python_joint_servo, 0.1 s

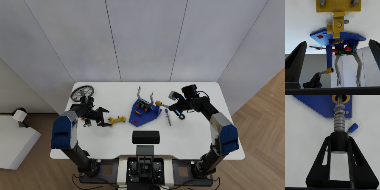R joints 18 99 -80 41 25 -34, 310 -156 170, 31 53 -79, 86 -52 0, 24. L joints 3 99 -56 34 -38 -111, 277 238 83, 21 -61 -76, 95 31 1, 95. Camera -139 4 951, 57 2 -82, 2 -100 -1
right.servo_j([0.314, 1.723, -1.393, 0.724, 0.443, -0.600])
right.gripper.move(0.024)
left.servo_j([0.045, 1.719, -0.981, 0.598, -0.655, -1.931])
left.gripper.move(0.095)

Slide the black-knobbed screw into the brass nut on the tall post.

right.servo_j([0.330, 1.731, -1.393, 0.698, 0.426, -0.578])
right.gripper.move(0.000)
left.gripper.move(0.097)
